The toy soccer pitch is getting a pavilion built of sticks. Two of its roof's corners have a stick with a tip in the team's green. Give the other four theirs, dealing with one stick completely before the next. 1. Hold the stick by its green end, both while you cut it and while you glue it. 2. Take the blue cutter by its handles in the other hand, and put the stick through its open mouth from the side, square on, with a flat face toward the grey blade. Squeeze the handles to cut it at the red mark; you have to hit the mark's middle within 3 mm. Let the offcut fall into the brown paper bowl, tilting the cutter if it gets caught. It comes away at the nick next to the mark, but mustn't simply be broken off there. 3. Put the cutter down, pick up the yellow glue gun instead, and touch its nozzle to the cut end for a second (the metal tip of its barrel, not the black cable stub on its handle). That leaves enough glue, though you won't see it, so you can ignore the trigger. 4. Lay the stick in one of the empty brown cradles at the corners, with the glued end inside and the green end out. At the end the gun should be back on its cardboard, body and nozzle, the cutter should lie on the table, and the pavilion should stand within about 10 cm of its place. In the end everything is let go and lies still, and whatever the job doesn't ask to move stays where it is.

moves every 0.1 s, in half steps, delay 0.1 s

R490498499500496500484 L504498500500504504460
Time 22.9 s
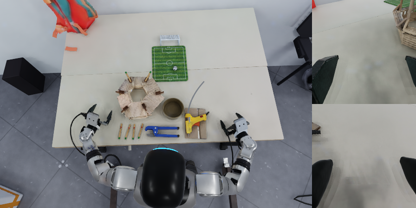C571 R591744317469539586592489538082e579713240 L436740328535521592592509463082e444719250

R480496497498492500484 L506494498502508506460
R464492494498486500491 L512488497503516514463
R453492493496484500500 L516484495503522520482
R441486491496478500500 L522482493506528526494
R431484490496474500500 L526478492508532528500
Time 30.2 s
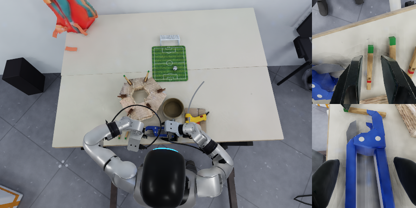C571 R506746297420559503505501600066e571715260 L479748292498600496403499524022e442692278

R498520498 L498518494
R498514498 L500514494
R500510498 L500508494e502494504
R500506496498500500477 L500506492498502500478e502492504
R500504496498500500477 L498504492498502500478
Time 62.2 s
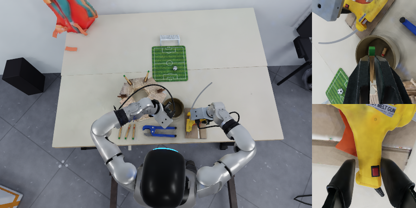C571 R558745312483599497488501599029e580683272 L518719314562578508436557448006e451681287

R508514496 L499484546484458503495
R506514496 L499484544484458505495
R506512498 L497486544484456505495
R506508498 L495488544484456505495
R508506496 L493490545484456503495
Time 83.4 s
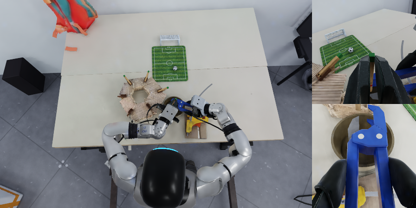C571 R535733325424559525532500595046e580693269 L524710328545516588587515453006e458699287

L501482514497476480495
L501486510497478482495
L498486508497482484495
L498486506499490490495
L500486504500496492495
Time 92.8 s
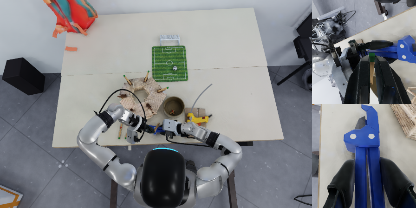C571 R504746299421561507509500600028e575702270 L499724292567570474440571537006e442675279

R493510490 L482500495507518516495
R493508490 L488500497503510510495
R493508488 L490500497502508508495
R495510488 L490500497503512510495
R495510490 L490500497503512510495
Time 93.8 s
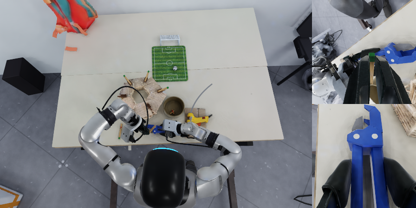C571 R504748299421561508509500600035e575703270 L493724291548582470438556555006e445672281

R498504492498498500521 L504500498
R500504494498500498508 L504500498
R500504496
R498502496
hold
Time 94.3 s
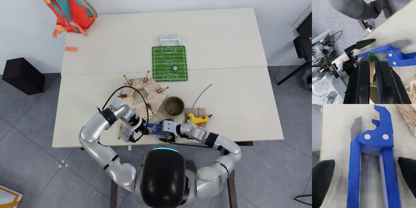C571 R504748298421561506508501600077e575703270 L493725291548582469438556555006e445672281

hold
hold
hold
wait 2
R500484500
R500468500
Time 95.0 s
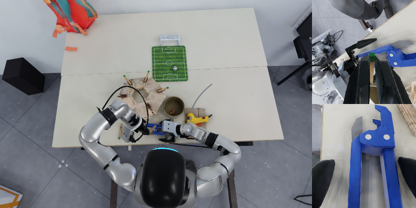C571 R504748298421561505508501600077e575703270 L493725291548582469439557554006e445672281

R508452504502496496475
R517446509501494490475
R541454514501492480486
R559462515500490474500
R565470516501492476500
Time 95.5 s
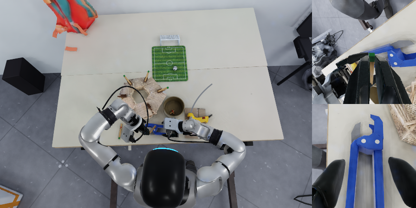C571 R509739299427568503503499600053e577696272 L493725291548582469439557554006e445672281

R567478518501494476500
R573482520503494476500
R582486525504496474500
R557492521503498482500
R555496521501498482500
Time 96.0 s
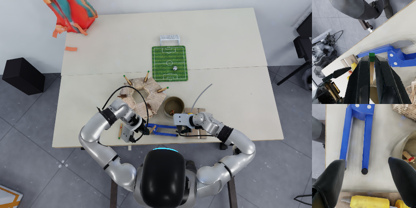C571 R524735302440580500498498600052e581686271 L493725291548582469439557554006e445672281

R568498524503496480500
R584498531504496474500
R562498524503498482500
R561498522503500480500
R572500524503498478500
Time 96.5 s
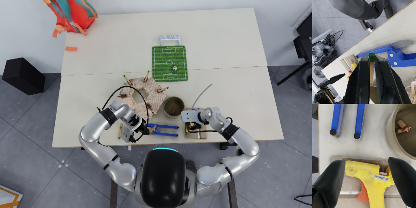C571 R537735305453588498493499600052e582682269 L493725291548582469439557554006e445672281

R580500529504498474500
R564500524503500480500
R553500519503500482500
R547498517503500482500
R545498517503500482500
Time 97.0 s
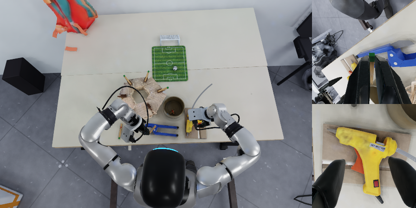C571 R549736308466594497490500599052e583681269 L493725291548582469439557554006e445672281

R539498516501500486500
R533498514501500488500
R527496514501500490500
R521496513504502492500
R521496511503500490500
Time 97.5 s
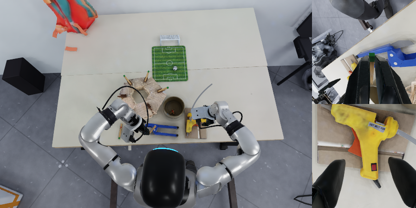C571 R555737310475597496488501599052e582680270 L493725291548582469439557554006e445672281

R523498511501500488500
R525498513501498486500
R519498511501500490500
R513496509502502494500
R508494508
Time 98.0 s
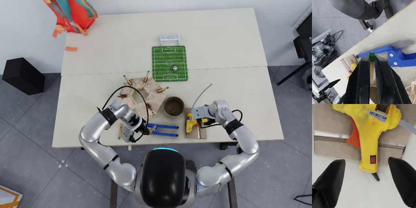C571 R558738311482598495486502599052e581680271 L493725291548582469439557554006e445672281

R508494508
R508492508
R509492510
R506494508
R504496504
hold
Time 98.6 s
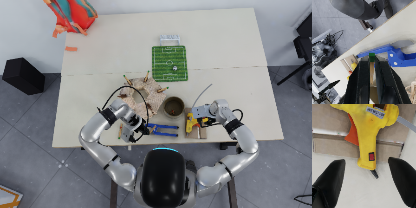C571 R559737312483598496487502599052e581680271 L493725291548582469439557554006e445672281

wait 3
R498516500502502500495
R498532500
R498546498
R498550496
R500546498
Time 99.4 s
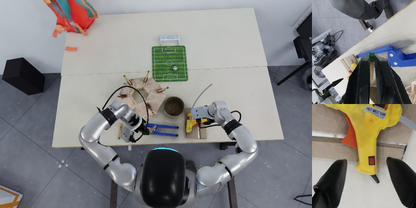C571 R558742312483599497488501599048e581682271 L493725291548582469439557554006e445672281

R502540498
R502532496
R502526496
R500518496
R500512494
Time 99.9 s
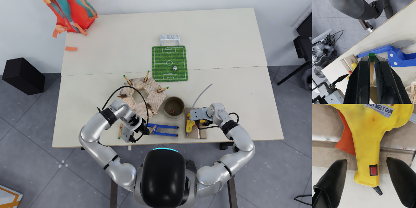C571 R558748312483599497488501599048e580685272 L493725291548582469439557554006e445672281

R500510494498500500466
R500508494496500500466
R500508494496500500480
R500508494498500500485
R500508494498500500485
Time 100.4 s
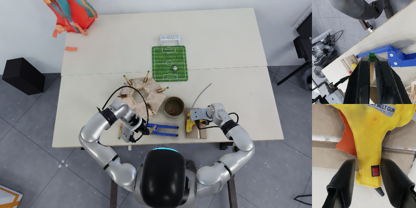C571 R558748312483599497488501599029e580685272 L493725291548582469439557554006e445672281

R500508494498500500485
R502490496 L518504501
R500474496 L536510502
R496458498498508502490 L560514502
R488448507500514504490 L568514504
R488456509502514506490 L554510505
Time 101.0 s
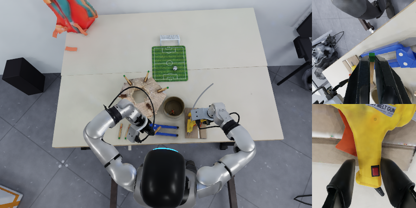C571 R559745312484599497491502600029e580683272 L500726290547582467439557555006e449672285

R481460515502516506490 L547508507
R477460519502518504490 L541508508
R473458522504518504490 L540506506
R479464517502516504490 L530504506
R485474511502512504490 L520502505
